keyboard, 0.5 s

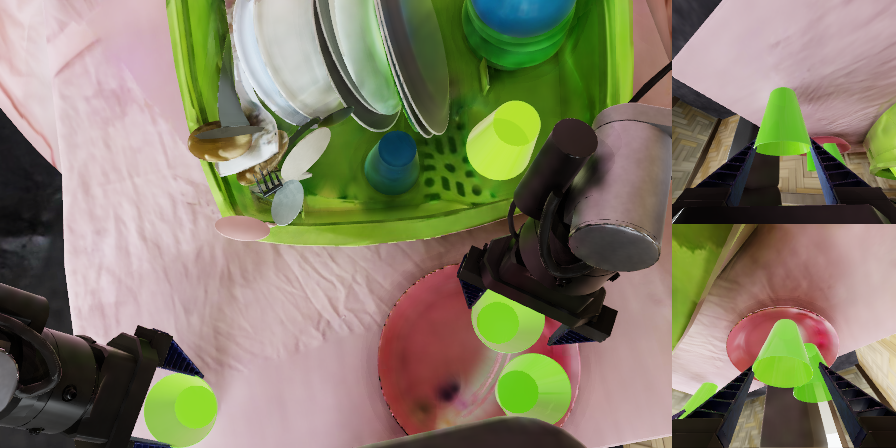R 190 880 61, -10 97 -24, 91 -1 -42, 91. L -163 885 -34, 49 85 -16, 31 0 95, 76. Camera 974, 0 98 18, 100 0 0

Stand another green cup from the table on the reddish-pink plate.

R> d3 r44 w10 i4 q4 L> d28 r35 s1 e1 x41
